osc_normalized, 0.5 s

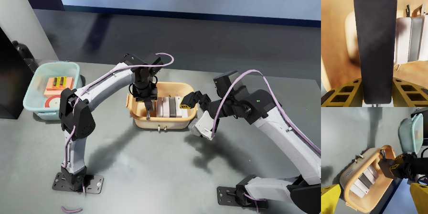R 200 -88 279, 15 69 -71, 32 64 69, 94. L 337 81 171, 17 -13 -98, 7 -99 15, 34. Camera -177 5 863, 57 2 -82, 8 -100 3

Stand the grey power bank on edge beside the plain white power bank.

[-0.001, -0.003, -0.001, -0.005, -0.001, -0.001, -0.98, 0.064, 0.039, -0.398, 0.008, -0.008, 0.006, 1.00]
